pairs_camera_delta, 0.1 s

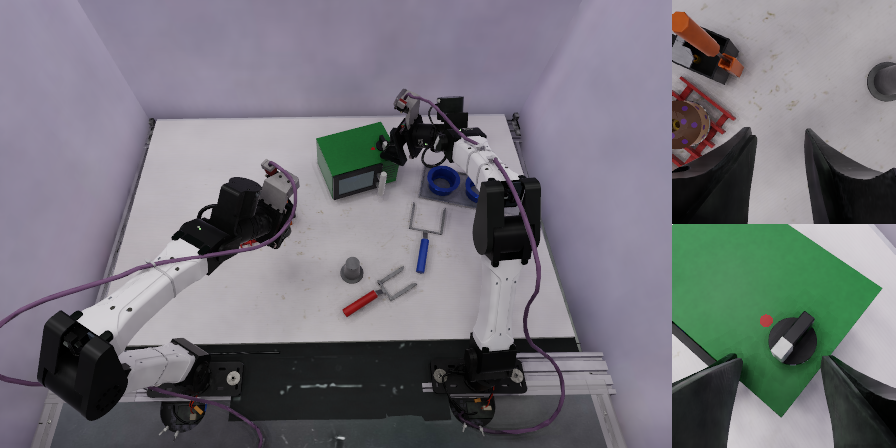R 140 -203 1062, -77 -17 61, 52 -72 46, 58. L -120 3 902, 46 -23 86, 81 50 -30, 38. Camera 941, 0 -51 -86

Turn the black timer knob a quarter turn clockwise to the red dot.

R: position x=-3 y=-8 z=+10 rotation rx=+1.1 ry=+1.2 rz=+2.1 grip=-1 | L: position x=+0 y=+0 z=+0 grip=+1
